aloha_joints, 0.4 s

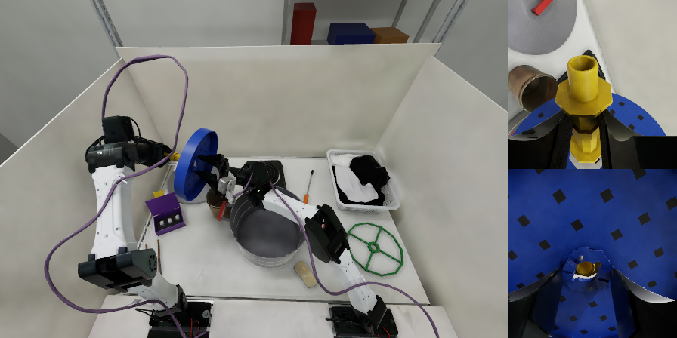R joints 46 137 116 53 -46 -44, 377 243 364, -12 93 36, 42 -28 86, 51. L joints 15 96 119 -65 9 -62, 416 358 380, 76 3 -65, 63 -31 71, 24. Camera -75 35 873, 65 4 -76, 3 -100 -2
[0.255, 1.673, 2.082, -1.129, 0.163, -1.079, 0.28, 0.811, 2.399, 2.020, 0.923, -0.808, -0.773, 0.60]

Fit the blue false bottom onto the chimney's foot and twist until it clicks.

[0.207, 1.629, 2.021, -1.093, 0.114, -1.102, 0.00, 0.812, 2.401, 2.020, 0.926, -0.807, -0.772, 0.11]
